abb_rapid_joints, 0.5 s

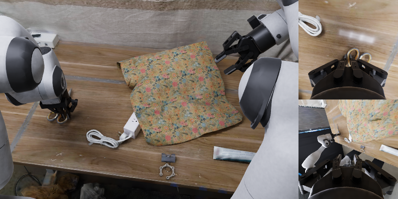R joints -22 19 5 -92 38 77 -63, 548 -243 352, -28 74 -62, -15 -67 -73, 45. L joints 2 24 7 -129 -12 151 143, 523 340 29, -2 -5 -100, -20 98 -4, 9. Camera -157 -96 953, 66 9 -75, 13 -99 0
T_ROB_R: MoveAbsJ [-21.6,19.2,5.1,-91.6,38.4,76.9,-62.9], vmax, fine, tool0;
T_ROB_R: g_MoveTo 44.8;
T_ROB_L: MoveAbsJ [2.2,24.5,7.4,-129.1,-11.5,151.3,142.7], vmax, fine, tool0;
T_ROB_L: g_MoveTo 9.3;

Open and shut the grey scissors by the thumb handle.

T_ROB_R: MoveAbsJ [-21.8,18.7,5.3,-92.3,38.5,77.1,-63.1], vmax, fine, tool0;
T_ROB_R: g_MoveTo 45.1;
T_ROB_L: MoveAbsJ [3.3,26.5,6.3,-127.4,-13.7,152.7,143.3], vmax, fine, tool0;
T_ROB_L: g_MoveTo 0.0;
